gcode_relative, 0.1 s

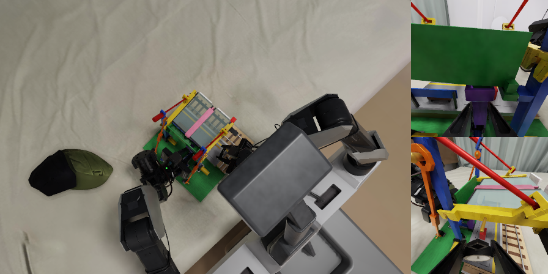R 279 -33 135, 71 27 -65, 36 -93 0, 33. L 360 35 81, 6 -89 -46, -99 -10 7, 19. Camera 207 104 1060, 15 -14 -98, -67 -74 0

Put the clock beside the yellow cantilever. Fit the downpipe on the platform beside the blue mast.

T1 G91 G1 X0.0 Y0.0 Z0.0 A0.0 B0.0 C0.0 S0.0
T2 G91 G1 X0.7 Y0.1 Z-1.0 A0.0 B0.0 C0.0 S0.0
